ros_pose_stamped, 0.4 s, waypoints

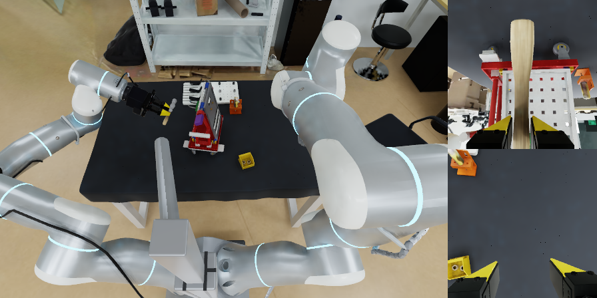R 519 -329 251, 17 3 -99, 19 -98 0, 48. L 581 186 183, -15 -90 -42, 98 -18 1, 17. Camera -115 -42 965, 55 -1 -84, 1 -100 2
right_pose: {position: {x: 0.5189, y: -0.3294, z: 0.2505}, orientation: {x: -0.992, y: -0.095, z: -0.086, w: 0.008}}
right_gripper: {position: 0.0481}
left_pose: {position: {x: 0.5813, y: 0.1863, z: 0.1831}, orientation: {x: 0.648, y: 0.538, z: -0.410, w: 0.351}}
left_gripper: {position: 0.0168}

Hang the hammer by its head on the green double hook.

right_pose: {position: {x: 0.5191, y: -0.3293, z: 0.2506}, orientation: {x: -0.992, y: -0.095, z: -0.086, w: 0.007}}
right_gripper: {position: 0.0482}
left_pose: {position: {x: 0.5978, y: 0.1523, z: 0.2000}, orientation: {x: 0.586, y: 0.506, z: -0.481, w: 0.410}}
left_gripper: {position: 0.0000}
